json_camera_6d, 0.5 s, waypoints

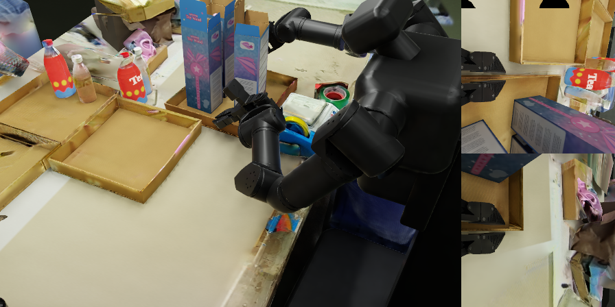R 1 -371 1872, -62 26 74, 48 -62 62, 14. L -41 -109 1576, -61 18 77, 48 -70 54, 14. Camera 1015, 0 -75 -67
{"right": {"position": [0.001, -0.371, 1.872], "rotation": [-0.620, -0.739, -0.262, 0.482, -0.623, 0.617], "gripper": 0.014}, "left": {"position": [-0.041, -0.109, 1.576], "rotation": [-0.634, -0.696, -0.337, 0.479, -0.695, 0.536], "gripper": 0.014}}

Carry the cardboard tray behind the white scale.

{"right": {"position": [0.029, -0.411, 1.813], "rotation": [-0.620, -0.738, -0.266, 0.479, -0.625, 0.617], "gripper": 0.050}, "left": {"position": [-0.016, -0.143, 1.511], "rotation": [-0.633, -0.697, -0.335, 0.481, -0.694, 0.535], "gripper": 0.050}}
